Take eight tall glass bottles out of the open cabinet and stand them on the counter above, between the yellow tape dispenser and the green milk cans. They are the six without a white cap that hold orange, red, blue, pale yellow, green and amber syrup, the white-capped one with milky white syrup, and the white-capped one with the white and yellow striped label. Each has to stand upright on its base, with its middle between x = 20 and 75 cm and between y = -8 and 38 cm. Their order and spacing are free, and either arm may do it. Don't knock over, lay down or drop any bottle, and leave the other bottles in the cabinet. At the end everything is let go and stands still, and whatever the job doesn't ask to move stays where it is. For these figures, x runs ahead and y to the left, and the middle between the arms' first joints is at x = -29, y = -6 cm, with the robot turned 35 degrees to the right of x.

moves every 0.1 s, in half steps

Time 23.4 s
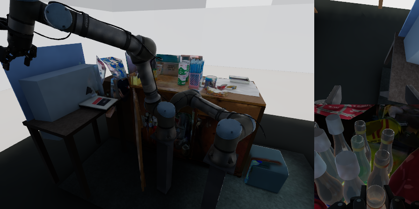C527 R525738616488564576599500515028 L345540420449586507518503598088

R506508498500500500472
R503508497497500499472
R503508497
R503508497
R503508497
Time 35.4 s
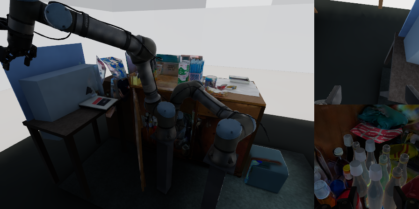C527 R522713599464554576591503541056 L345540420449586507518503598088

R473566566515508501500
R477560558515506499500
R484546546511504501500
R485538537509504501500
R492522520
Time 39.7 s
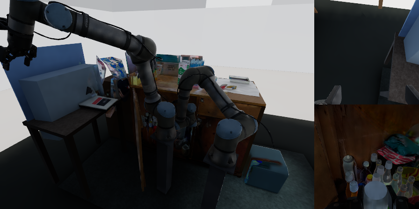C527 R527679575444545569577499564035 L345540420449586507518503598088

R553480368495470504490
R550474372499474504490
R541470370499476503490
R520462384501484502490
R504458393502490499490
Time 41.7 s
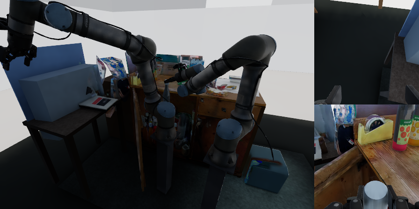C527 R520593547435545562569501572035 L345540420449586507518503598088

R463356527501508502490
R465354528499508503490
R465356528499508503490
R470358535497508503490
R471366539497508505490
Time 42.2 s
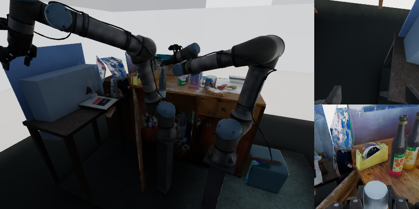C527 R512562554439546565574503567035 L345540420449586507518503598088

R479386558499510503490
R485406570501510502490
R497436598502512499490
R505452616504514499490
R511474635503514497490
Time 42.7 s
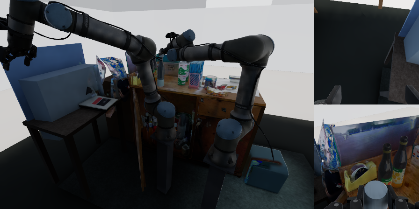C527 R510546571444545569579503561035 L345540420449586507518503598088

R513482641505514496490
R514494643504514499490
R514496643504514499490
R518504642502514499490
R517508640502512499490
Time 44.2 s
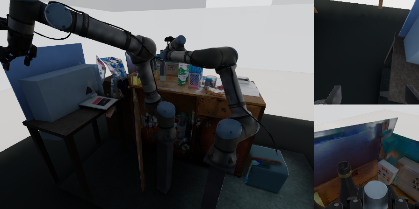C527 R516555632460544580589500545035 L345540420449586507518503598088

hold
hold
hold
R500502500500500500521
R500504500500500500521
R502502499500500500521
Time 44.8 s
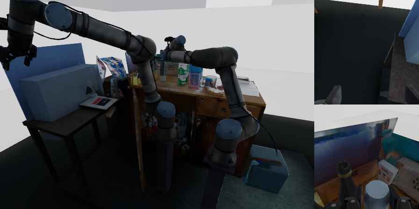C527 R516556632460544580589500545047 L345540420449586507518503598088

R501502497500500500515
R511504477497500499500
R521510457
R531514429495500497500
R532520420
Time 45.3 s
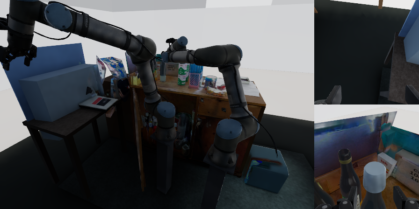C527 R520559624460547579589500545055 L345540420449586507518503598088

R514526403495500497500
R494530394
R482544384496500499500
R487558380496498499500
R496574381494498500500
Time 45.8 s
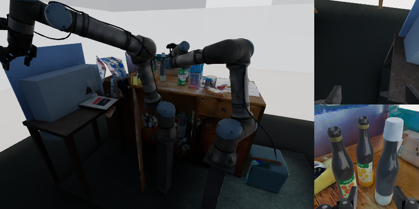C527 R520570599461550577589500545055 L345540420449586507518503598088

R504580385494498502500
R512584391495498504494
R514586392495496504494
R517586393495496504494
R517588393494496502500
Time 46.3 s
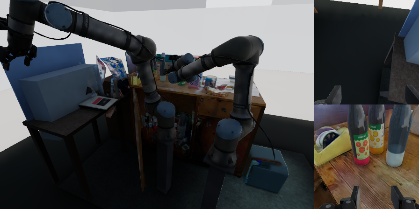C527 R523590575458553574588504547049 L345540420449586507518503598088

R518588395494498502500
R518588395494498502500
R520590396495498504500
R521592398495496504500
R526598407492496503500
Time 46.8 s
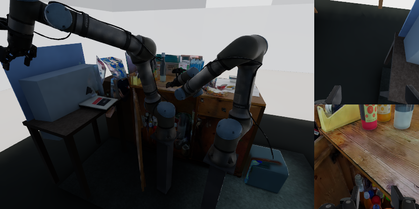C527 R528612552456556570587508549049 L345540420449586507518503598088

R527604415492498503500
R532614430492498501500
R530624439492500501500
R530630456491500499500
R526634464489500499500
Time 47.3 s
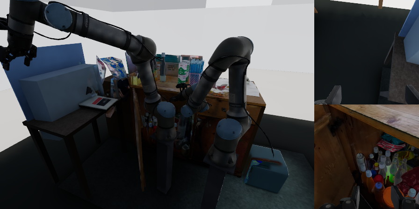C527 R534638538455560566586511549049 L345540420449586507518503598088

R520636478489500499500
R518638485489500499500
R515632501491500499500
R516622509491500499500
R516600537491500499500
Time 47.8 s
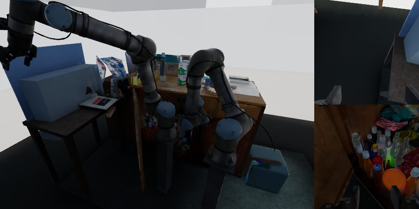C527 R538665536455565561586514548049 L345540420449586507518503598088

R518586555491502499500
R519572589491504499500
R518568606491506499500
R510560623495510497500
R500560626499512496500
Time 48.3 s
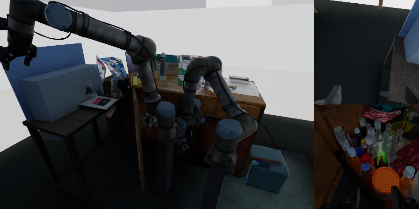C527 R542684558459570559589516543049 L345540420449586507518503598088

R487564626503516495500
R482568622504518494500
R473574616507522496500
R468576614509522495500
R466582613511522494500
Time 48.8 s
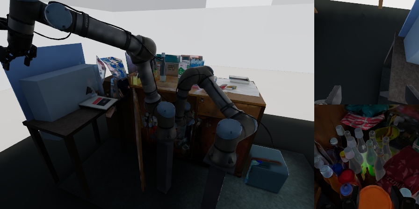C527 R537700585471568568595510530049 L345540420449586507518503598088

R467582610513522494500
R470586607513524494500
R473584604513524496500
R475580595511522496500
R478574585511518496500
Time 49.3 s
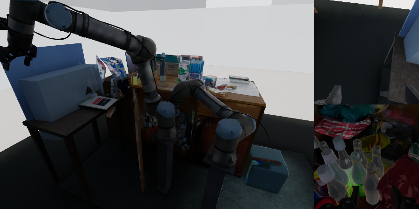C527 R531718608487562578599504513049 L345540420449586507518503598088

R479564570509516495500
R479556562509516495500
R479544545509514495500
R480536536509512497500
R489522516506506498500
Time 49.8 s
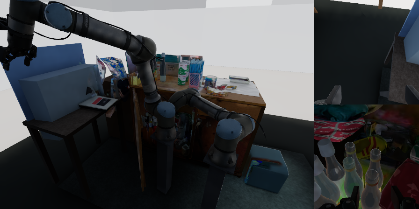C527 R527729620498556583600500503049 L345540420449586507518503598088

R492510509
hold
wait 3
R497508511
R497518524
R499528542
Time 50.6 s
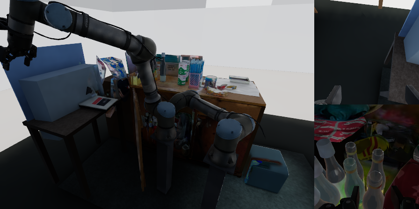C527 R526731623498556583600500502049 L345540420449586507518503598088

R502534550
R502534550
R502532544
R502522531
R503514522
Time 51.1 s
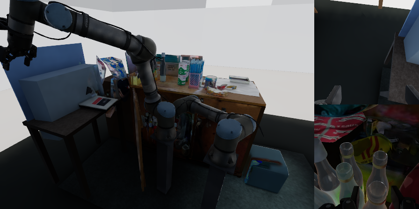C527 R526738632498556583600500502049 L345540420449586507518503598088

R504506511498500501460
R503504508500500500460
R501502502500500500460
R501498502500502500467
R500498500500500500471
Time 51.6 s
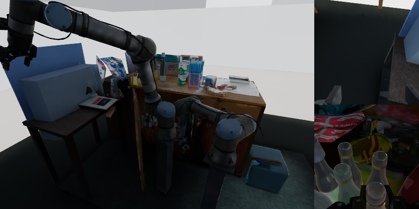C527 R526739634498556583600500502029 L345540420449586507518503598088

R500500500500500500471
R500498500500500500471
hold
hold
hold
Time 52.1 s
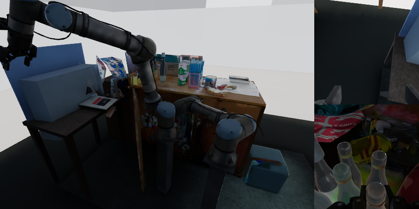C527 R527739634499556583600500502029 L345540420449586507518503598088

hold
R495482497502498499490
R490464495
R481434487502494499490
R476416485500492500490
R472392473500486500490
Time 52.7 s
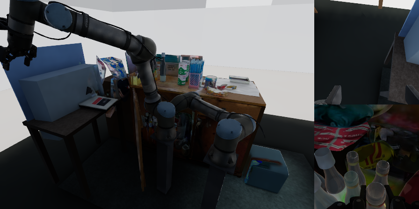C527 R524730632497556583600499505028 L345540420449586507518503598088

R472380467501482502490
R475366456503478503490
R477366451504476505490
R482366441506474504490
R485370435506474504490
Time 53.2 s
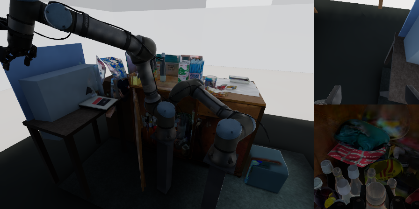C527 R519700620480555581597501523028 L345540420449586507518503598088

R496384423508474504490
R502396419506476504490
R521426404504476501490
R536444399503478497490
R552472385499476496490
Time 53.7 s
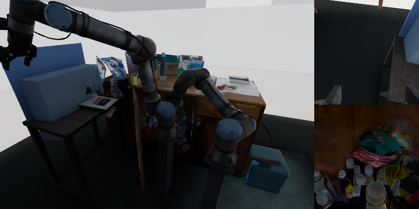C527 R522682599464552577591500542028 L345540420449586507518503598088

R557484380497474497490
R559496373493472498490
R557498373493472498490
R556496372493474498490
R556492372494476500490
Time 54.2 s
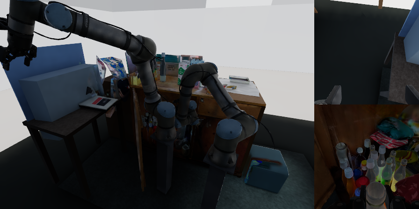C527 R535682570450557565580501560028 L345540420449586507518503598088

R549482370494478500490
R541476370494482502490
R518468378498486501490
R501466388502492499490
R481452411504494499490
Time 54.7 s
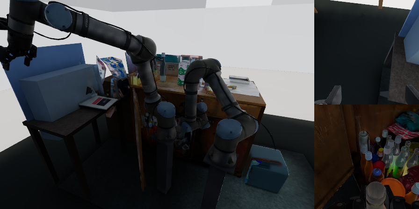C527 R541676542443559557572503569028 L345540420449586507518503598088

R476442428506496500490
R472414461506496500490
R473398475
R475374500503498501490
R475366506
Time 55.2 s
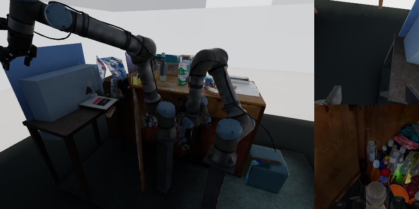C527 R535656535442558558571500571028 L345540420449586507518503598088

R474358517503498503490
R471356520
R466360526
R461360530503498501490
R458362531
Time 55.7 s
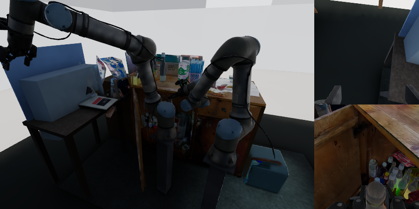C527 R529628539441556558570500571028 L345540420449586507518503598088

R458364531
R455364530
R458364531
R457362529499500503490
R457362529
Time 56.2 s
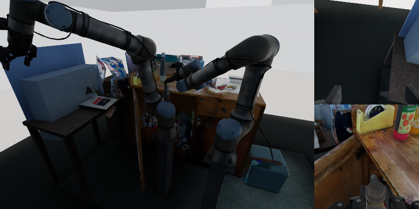C527 R519595547440556557570501572028 L345540420449586507518503598088

R457362529
R457364529498500501490
R460364532496500501490
R461366536
R467380547497502503490
